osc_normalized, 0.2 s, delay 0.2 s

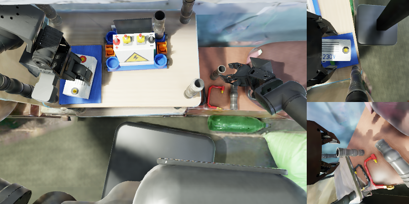R 476 -276 -172, 44 54 -71, -77 64 1, 62. L 336 336 57, -17 3 -98, 14 99 1, 100. Camera 168 55 730, 16 1 -99, 5 -100 0

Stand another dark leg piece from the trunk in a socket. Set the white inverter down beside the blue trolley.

[0.011, 0.019, -0.030, 0.004, 0.005, 0.009, -0.18, -0.004, 0.002, -0.032, 0.000, 0.000, 0.000, -0.91]
